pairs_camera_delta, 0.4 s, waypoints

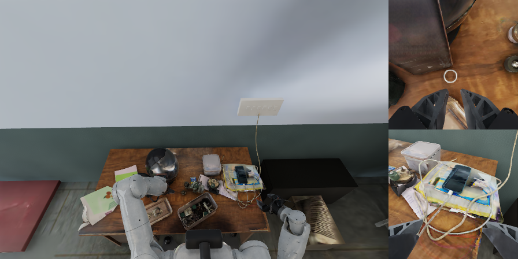R 438 439 1118, -31 -14 94, 92 -29 27, 79. L -199 446 1263, 7 45 89, 97 17 -16, 16. Camera 1301, 0 -68 -74

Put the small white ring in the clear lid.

L: position x=+9 y=+8 z=+32 rotation rx=+1.9 ry=-0.6 rz=-1.1 grip=-1
